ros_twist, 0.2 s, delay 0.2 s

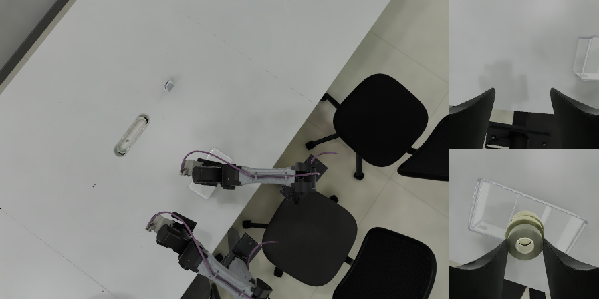R 331 27 142, 43 24 -87, 49 -87 0, 46. L 272 264 188, 48 9 -87, 18 -98 0, 75. Camera 261 7 1466, 6 -7 -100, -76 -65 0

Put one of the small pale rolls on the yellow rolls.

right_twist: {linear: {x: -0.003, y: 0.003, z: 0.002}, angular: {x: 0.00, y: 0.00, z: 0.00}}
right_gripper: {position: 0.000}
left_twist: {linear: {x: 0.000, y: 0.000, z: 0.000}, angular: {x: 0.00, y: 0.00, z: 0.00}}
left_gripper: {position: 0.076}
